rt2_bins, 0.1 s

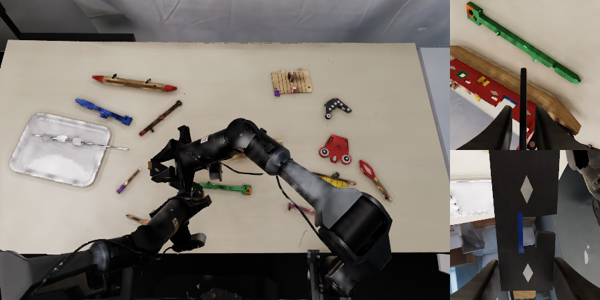R 221 134 228, -15 84 -52, -98 -6 18, 43. L 184 69 113, 60 -35 -72, -13 85 -51, 16. Camera 7 2 933, 34 -2 -94, 0 -100 2

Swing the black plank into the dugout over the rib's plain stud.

0 128 128 128 128 128 128 255 129 127 126 128 128 128 212
